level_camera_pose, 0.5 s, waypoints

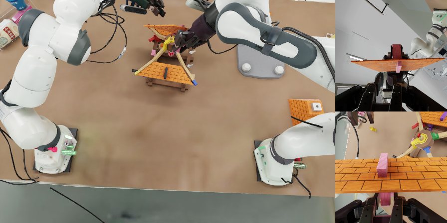R 52 775 539, -59 80 -5, 76 58 28, 30. L -18 737 673, 53 -14 -83, 73 58 36, 26. Camera 1205, 2 94 35, 100 -2 0
R513694385441580495576558528030 L495684418553486417573558536026

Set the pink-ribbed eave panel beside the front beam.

R503694386440580492573558537000 L495684418553486417573558536027
